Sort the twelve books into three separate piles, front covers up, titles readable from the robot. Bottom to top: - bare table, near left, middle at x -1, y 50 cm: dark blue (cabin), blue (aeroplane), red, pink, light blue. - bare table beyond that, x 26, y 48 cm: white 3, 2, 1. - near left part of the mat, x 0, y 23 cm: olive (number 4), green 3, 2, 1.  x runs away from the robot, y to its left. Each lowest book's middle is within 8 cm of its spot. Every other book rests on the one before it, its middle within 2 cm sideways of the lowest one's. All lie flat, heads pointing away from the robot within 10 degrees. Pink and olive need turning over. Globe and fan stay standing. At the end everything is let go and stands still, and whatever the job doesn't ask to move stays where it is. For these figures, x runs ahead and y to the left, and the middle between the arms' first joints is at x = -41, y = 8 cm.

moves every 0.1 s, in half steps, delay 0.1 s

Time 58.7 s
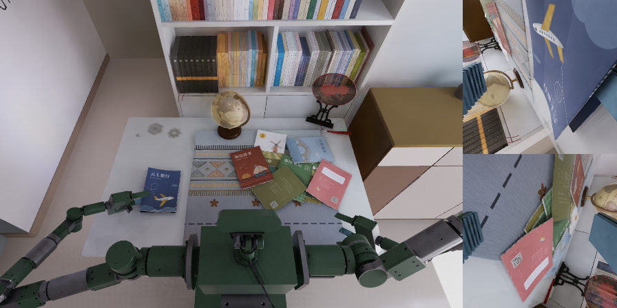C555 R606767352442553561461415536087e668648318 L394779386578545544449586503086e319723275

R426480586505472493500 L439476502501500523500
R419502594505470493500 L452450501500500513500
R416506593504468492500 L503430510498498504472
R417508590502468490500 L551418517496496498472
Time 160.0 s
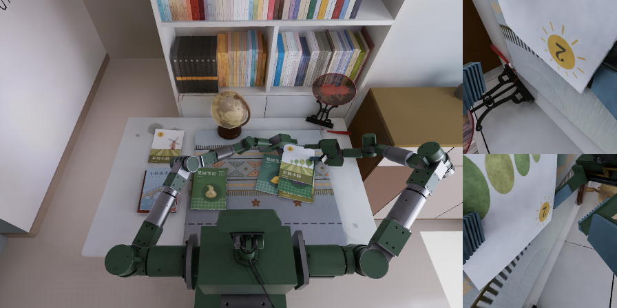C555 R594780447423551538454414523085e665681365 L573783462577554533439578515087e454715390

L498494501495500488500
L498494501495500488500
L500494500495500488500
L500492500495498488500
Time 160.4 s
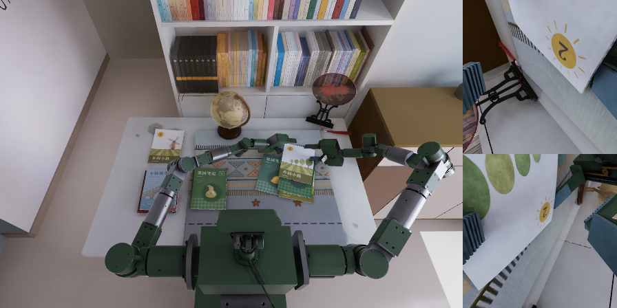C555 R594780447423551538454414522085e665681365 L573782463582548532446583514087e448721392

L503494497497500490500
L503494497497500490500
L507490496496500485500
L513488494494500484500
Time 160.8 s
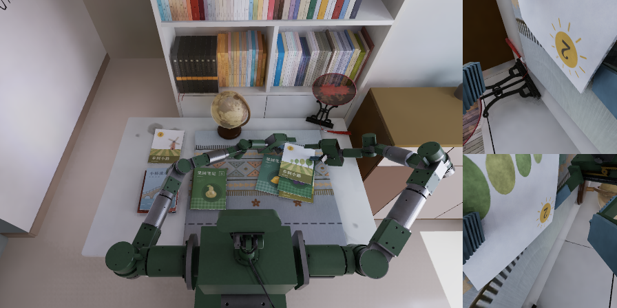C555 R594780447423551539454414522085e665681365 L573780463585542532452587512088e445727393

L519490492494500487500
R500500500500500500500 L500500500500500500500
R500500500 L500500500500500500500
L506494498
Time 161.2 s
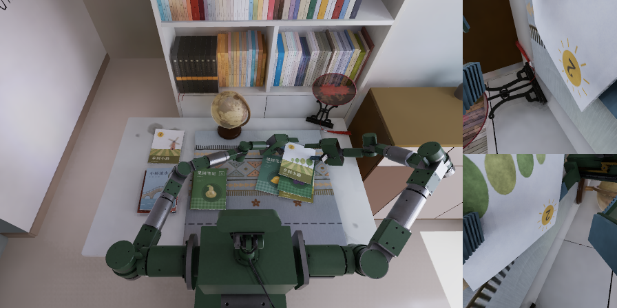C555 R594780448423551539454414522086e665681365 L576779461588537530458590510088e445731393

L503498500
hold
hold
hold
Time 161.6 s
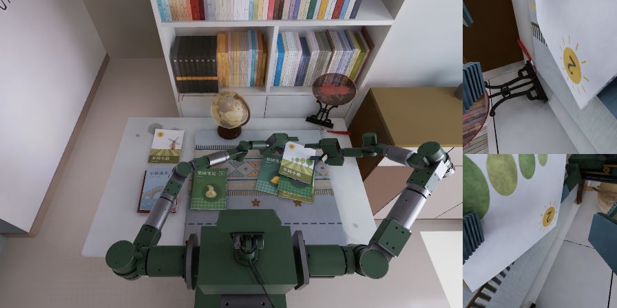C555 R594780448423551539454414522086e665681365 L576779461588536530459591509088e445732393

hold
R500498500 L506496498
R500496500 L513494494500500497500
L519496495
L520502493
R500492500500500500468 L512502495500500500460
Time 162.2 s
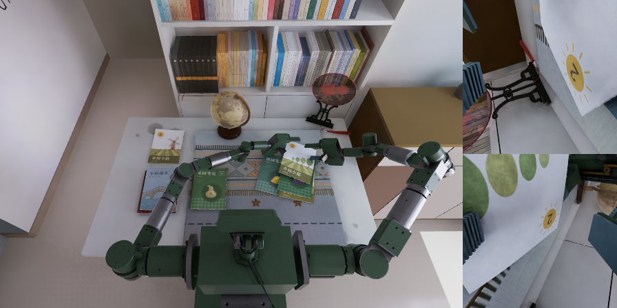C555 R594779448423551539454414523086e664680365 L579778461588535530460591510088e447733392

R500486500500500500469 L502502499500500500460
R504482499500500500484 L498502501500500500460
R506482498 L498502501500500500460
R518480490 L498502501500500500461
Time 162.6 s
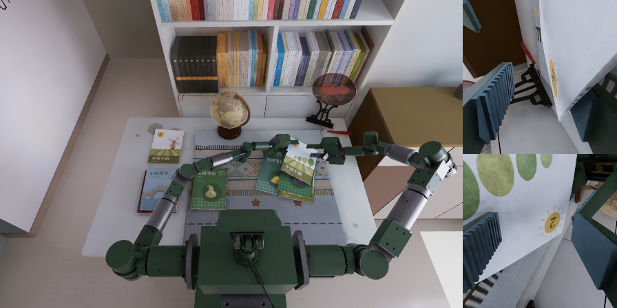C555 R595777448424551539454414523057e665679364 L580778460589535530460591510031e448733391

R530476486 L497502500500500500479
R534476485 L497502500
R534476485 L497502503
R533478486
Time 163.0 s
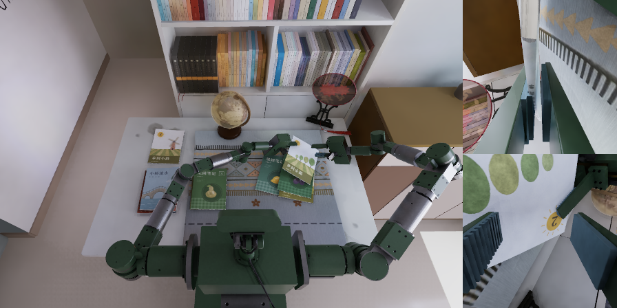C555 R601772445423552538454414523056e667675359 L580778460589535530461592508005e448733391

R530478486 L498502501
R516488492
R504496499
hold
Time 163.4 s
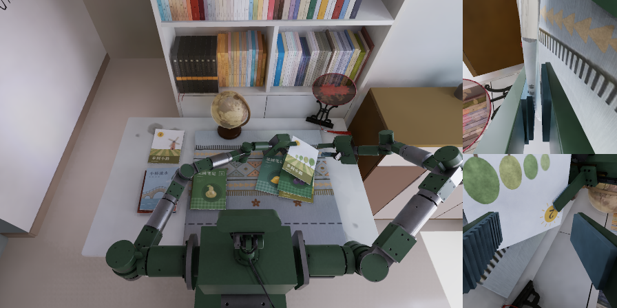C555 R606768443424551539454414522056e669673355 L580778460589535530461592508005e447733391

hold
L486474502
L474446503
L448418507
L427398509497496500497
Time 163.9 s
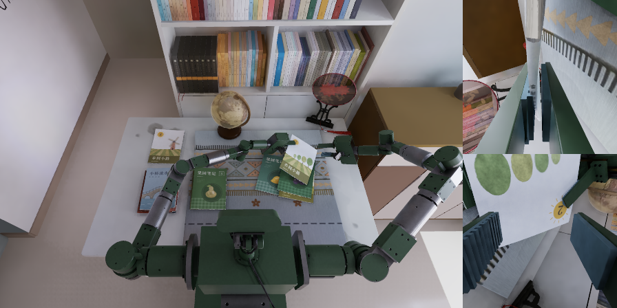C555 R606768443424551539454414522056e669673355 L574770459589536529460591511005e437725395

L394424505500492500497
L371458498500490500497
L361484496498490501497
L360496492498490501497
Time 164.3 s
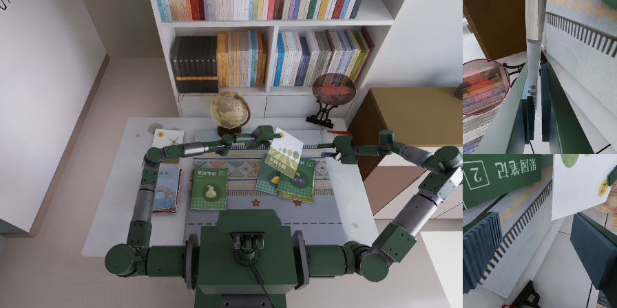C555 R606768443424551539454414522056e669673355 L552760459587536533458590510004e415714398

L359496493498488501497
L360498492497490500497
L360496492497490500497
L359496493498490501497
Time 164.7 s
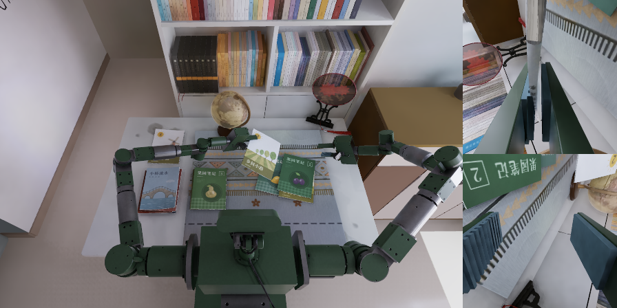C555 R606768443424551539454414522056e669673355 L522759456584537539457590508004e386713394

L360494494498490501497
L360494494497490500497
L360490497499492498497
L361490499499492498497
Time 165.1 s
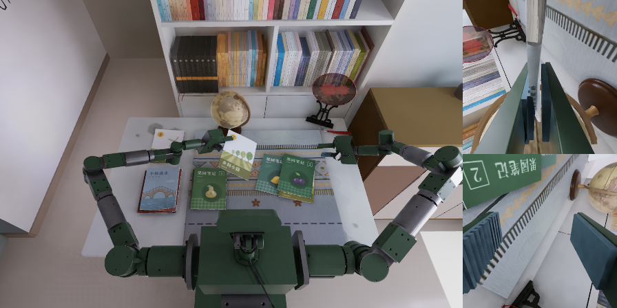C555 R606768443424551539454414522056e669673355 L492759454581539544455589505004e361710383

L361492499497492500497
L361490499498492501497
L360490504500492500497
L360492510499492498497
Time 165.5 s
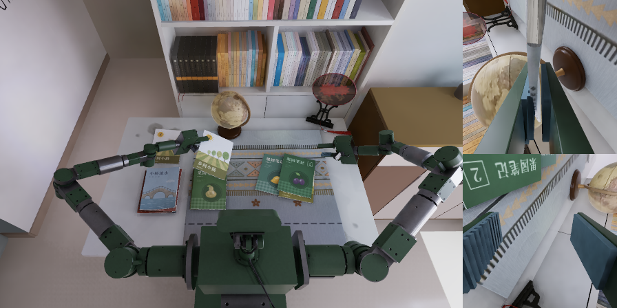C555 R606768443424551539454414522056e669673355 L462757454578540548453588504004e343706368

L363498523497490497497
L366500536499490496497
L373508551499490496497
L379512564499490496497
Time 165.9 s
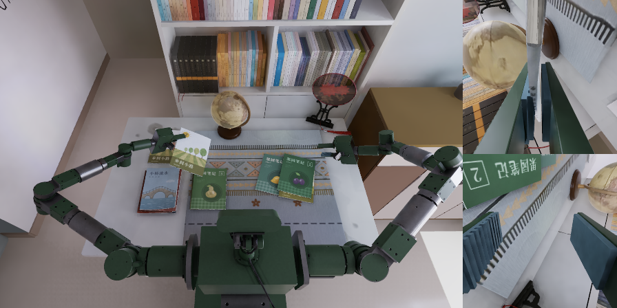C555 R606768443424551539454414522056e669673355 L429757461575538553454589502005e332707355

L385514575498490494497
L392520580496490495497
L396524579498490494497
L402526576498490494497
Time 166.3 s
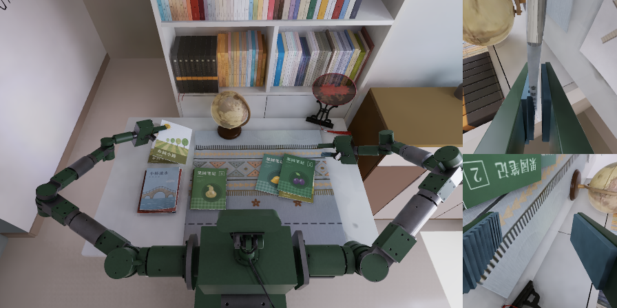C555 R606768443424551539454414522056e669673355 L407761476573536558456590499005e333711356

L436552551497492497497
L469572526
L484568508
L487556500
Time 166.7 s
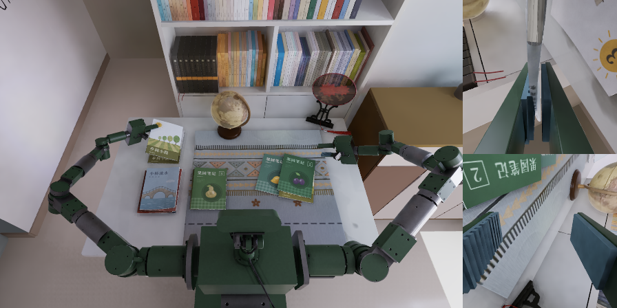C555 R606768443424551539454414522056e669673355 L394772486571536561457590497005e337718362

L496528498497498497540
L504506499497498497540
L504498502497498497540
L507498502499500498540
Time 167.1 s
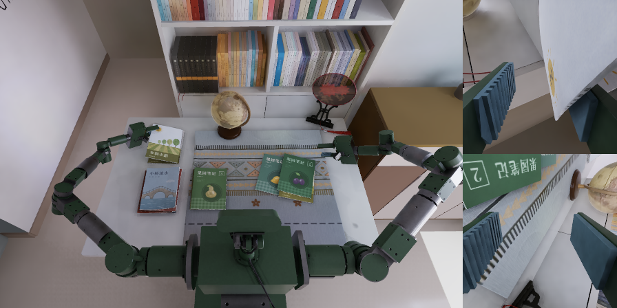C555 R606768443424551539454414522056e669673355 L394777486571535561458591496046e338721363

L507500502499500498531
L506500501499498498513
hold
hold
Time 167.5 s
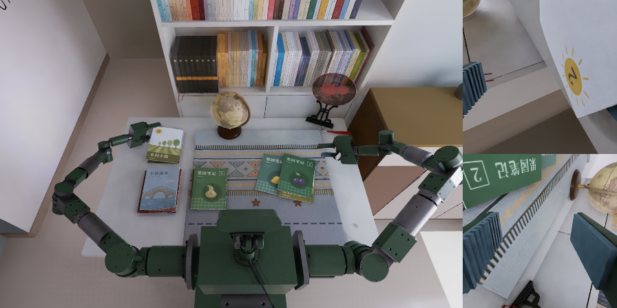C555 R606768443424551539454414522056e669673355 L395777486571535561458591496086e338721364

hold
hold
R481494495502502499500 L475502498496500511500
R462486492 L445506494495500522500
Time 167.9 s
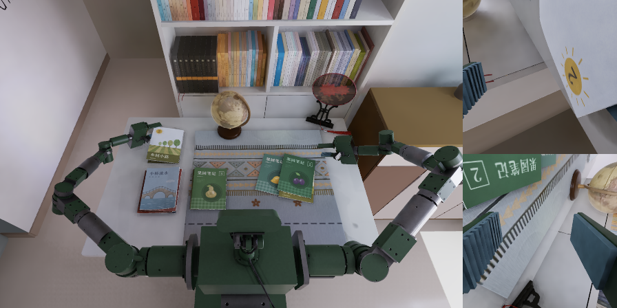C555 R605769442424552539453415523056e669673355 L395778485570537560456590496086e338720363

R453514490499504498500 L430502494496500529500
R447544490 L425504492494500534500
R468550490 L451460491497500521500
R492546496 L478422490499500508500
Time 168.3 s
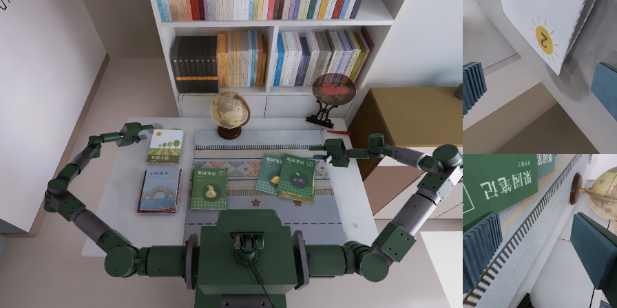C555 R595772440425552540453415523056e667673357 L381778484561553559439579492086e337712362

R498526501 L547442479502504506500
R500508500 L612472469502510506500
L630488462501510507500
L630490462499510508500
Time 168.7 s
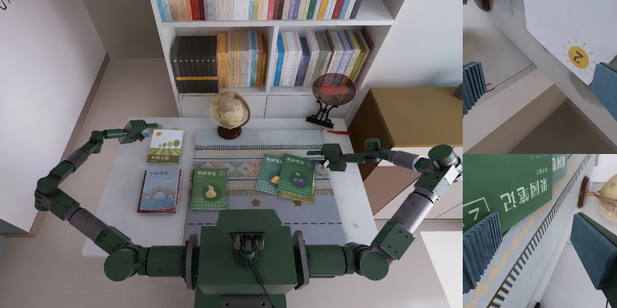C555 R595779439425553539453415525056e668677359 L394770478561557556434575495086e336702359

L630490462499510508500
L631492464501510510500
L631492464499510511500
L631492461496510511500
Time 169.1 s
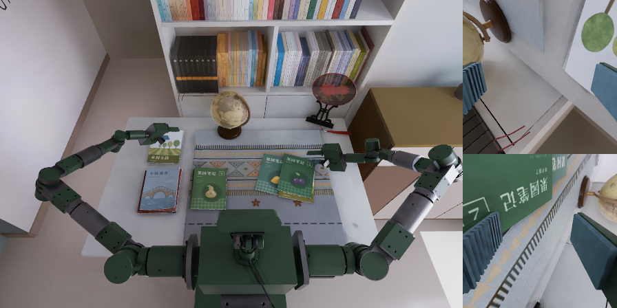C555 R595779439425553539453415524056e668677359 L423768470561561551429571500086e342692364

L630492462498512510500
L631492464499512511500
L633494462499510511500
L633494462498510510500
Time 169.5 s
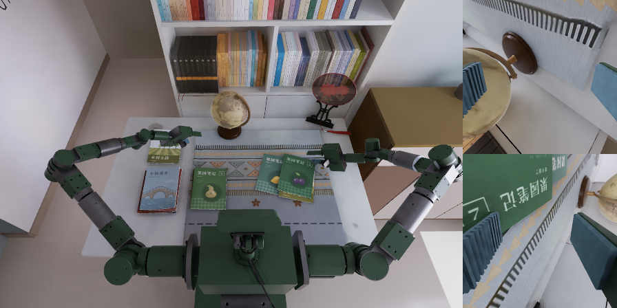C555 R595779439425553539453415524056e668677359 L452766461559567545424565505086e359679373

L633496462499512508500
L634496464502512509500
L635498465501510507500
L638500468499510506500
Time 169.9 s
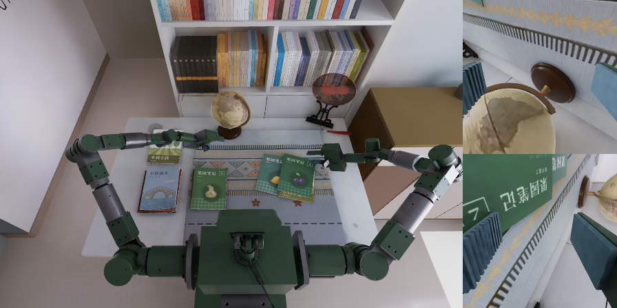C555 R595779439425553539453415524056e668677359 L480766453558571540420560510086e382669380

L637506474501510504500
L637510480503508503500
L638514487503506503500
L640520493503506503500
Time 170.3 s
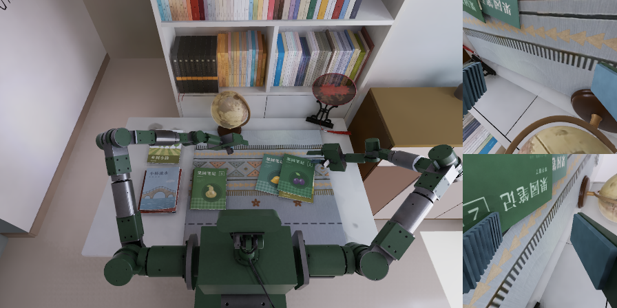C555 R595779439425553539453415524056e668677359 L510766449559572537420557516086e408667384

L636522498503506500500
L635526499
L636528501500504500500
L636526501
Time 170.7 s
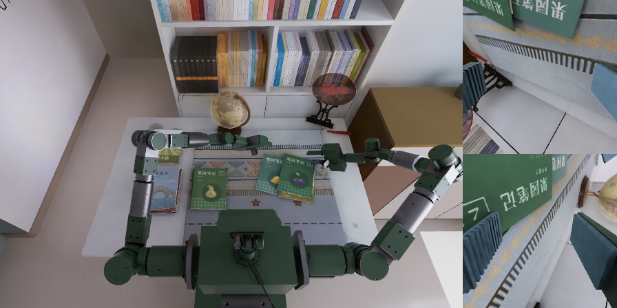C555 R595779439425553539453415524056e668677359 L540770450560571537420557520086e436673385

L631530500501504502500
L628530500
L592532498
L560536494500504503500e547564494
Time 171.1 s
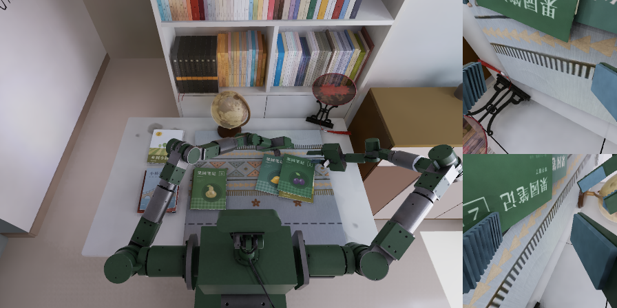C555 R595779439425553539453415524056e668677359 L567775451560571536420556522086e460686381

L528522500e517540502
L506508498
hold
hold
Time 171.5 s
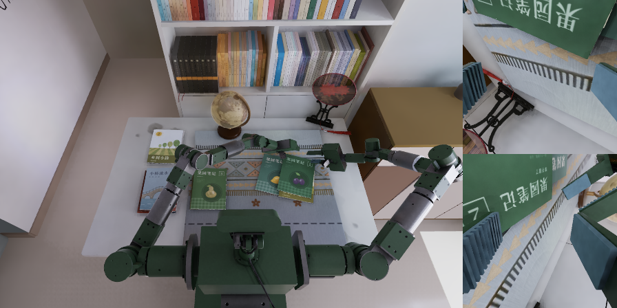C555 R595779439425553539453415524056e668677359 L572779451560572535420556523086e465693381

hold
R498508501 L497514500
R497518500500502500500 L496528498500496500500
R497520500 L496530498
R498520501 L497524500
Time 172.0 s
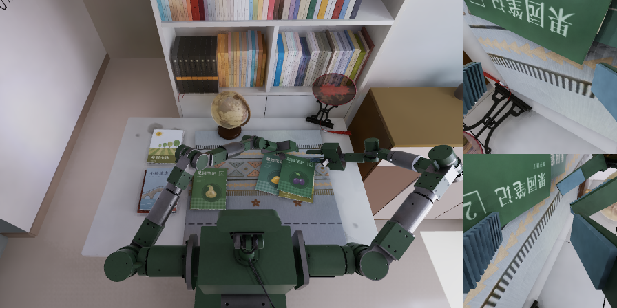C555 R594779440425552541453415524056e668678359 L571782451559572536420555522086e466694381

R500512500500500500531 L499518498
R500502500500500500531 L500514497
R500500500500500500515 L500506500
Le492506506
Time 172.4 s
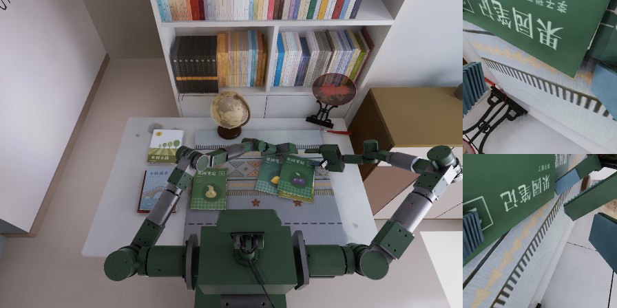C555 R594781440425552541454415524087e669680360 L571786451559572536420556521086e466696381

Le492504506
hold
hold
hold
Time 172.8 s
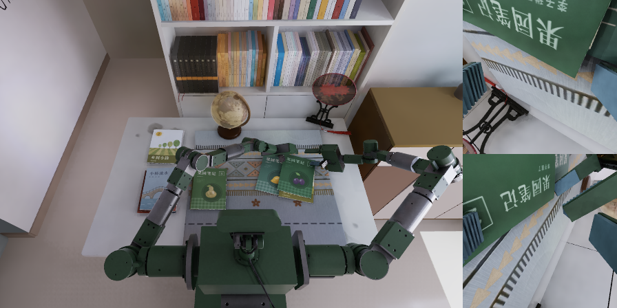C555 R594781440425552541454415524087e669680360 L572786451559572537420555522086e465697382

R500504500 L500502500
R500506500 L500506500
R500504500 L500504500
hold
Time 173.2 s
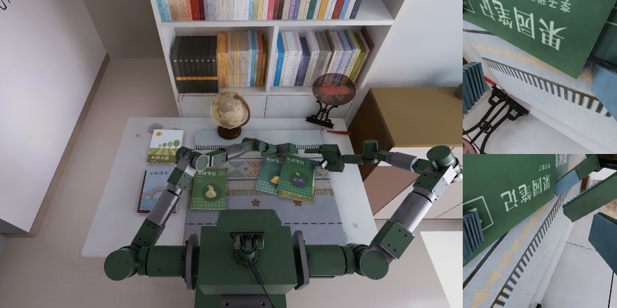C555 R593781440425552541454414524086e669680360 L572786451560571537420556522086e465697382

hold
hold
R501504502
R501508502
R502506499
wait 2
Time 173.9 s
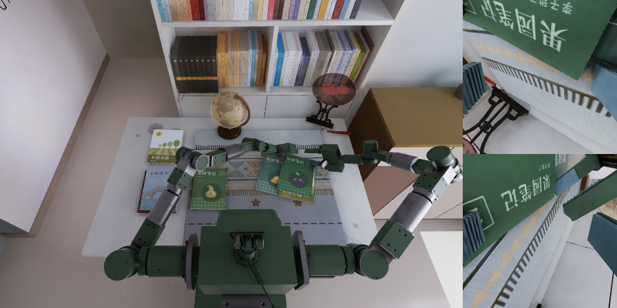C555 R593781441424551541455414524085e669681360 L572786451560571537420556522086e465697382

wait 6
R503504500
R503504500
hold
hold
L502498499
L504494499
L510496497
L516500494
L517502496
L515502496
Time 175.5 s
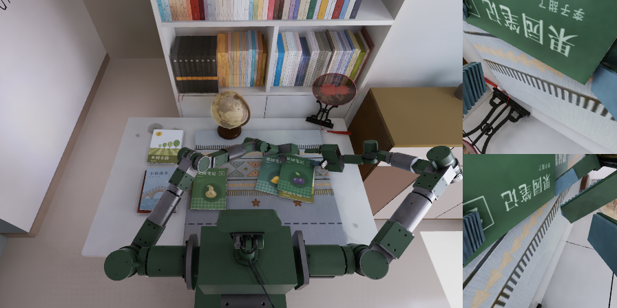C555 R593781441424551541455414524085e669681360 L574786450559572536420555522086e466698381

L507498496498500491500
L502494499496500485500
L498494501494498484500
L496494501494498484500
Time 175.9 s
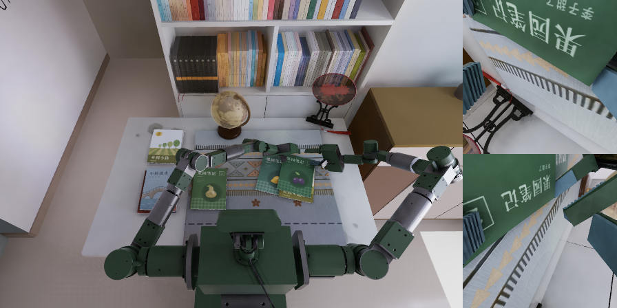C555 R594781441424551541455414524085e669681360 L574785451564568536423560522087e463700384

L497494500496500485500e453526528
R501502502 L498494501497500487500e458530525
L498496501495498488500
L497496500495498488500
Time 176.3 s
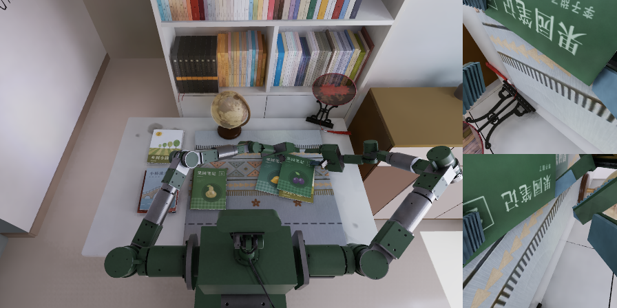C555 R594781441424551541455414524085e669681360 L574784451570562534430568520088e454705389

L497494500496500485500
L497494500496500485500
L498494501494500484500
L500492500493500482500
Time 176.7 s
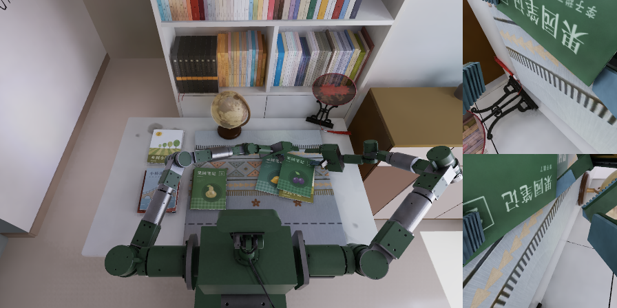C555 R594781441425551541455414524085e669681360 L573782451576555533437576518088e447712393

L497492500493498482500
L499492498495498481500
L503490497492500478500
R502502499 L506490498492500475500
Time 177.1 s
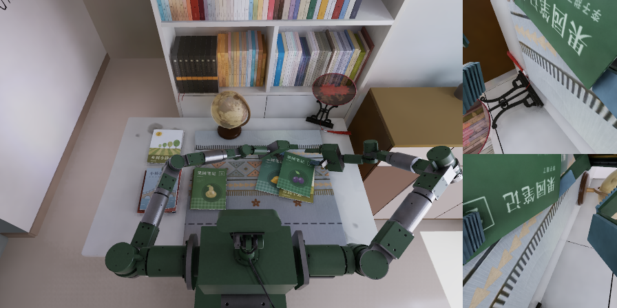C555 R594781441425551541455414524084e669681360 L573780451585544531451586514088e438726395

L510494497495500481500
L513496494494500487500
L519496495496500493500
L522500492
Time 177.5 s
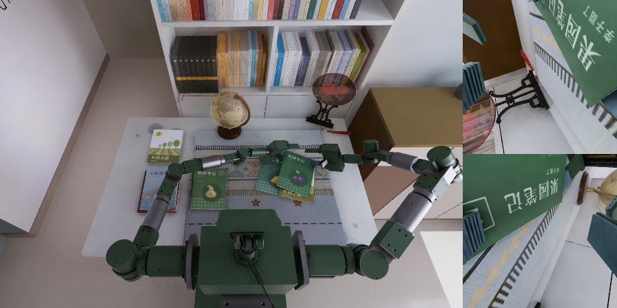C555 R594781441425551542455414524084e669681360 L576779451589536530460591510088e436737394

R502496499500500497470 L513500494500500500460
R500500500500500500470 L500500500500500500460
R500500500500500500485 L500500500500500500460
R503502497 L502500499500500500460
